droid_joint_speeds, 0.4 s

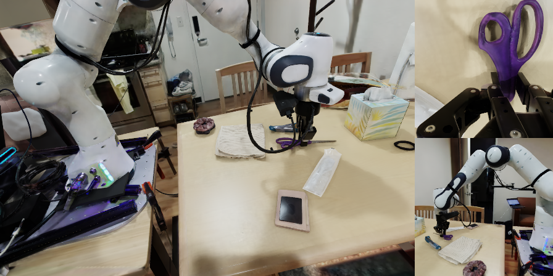R joints -6 46 1 -94 0 140 11, 672 -56 23, -1 2 -100, 27 96 1, 26. Camera 304 -603 471, 6 84 -53, 97 -17 -17

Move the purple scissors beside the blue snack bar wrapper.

[0.02, 0.00, -0.02, -0.01, 0.01, 0.01, 0.00, 0.46]
